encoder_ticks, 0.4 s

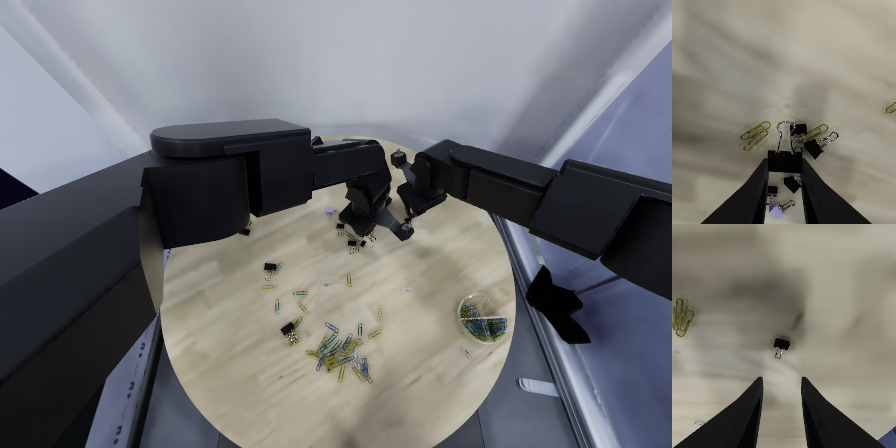R joints -47 23 77 -64 -60 -9 69, 578 -150 59, -1 0 -100, 53 -85 -1, 29. L joints 57 3 -94 43 9 -62 -29, 540 -28 44, -1 0 -100, -79 61 1, 24. Torso joints 168. Base. Camera 218 25 645, 49 1 -87, 1 -100 -1
1515,2312,2919,1320,1367,1941,2831,29,2694,2082,980,2540,2155,1344,1721,24,168,0,0,2048

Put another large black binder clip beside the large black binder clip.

1515,2312,2919,1320,1367,1941,2831,30,2700,2080,980,2540,2155,1342,1721,16,168,0,0,2048
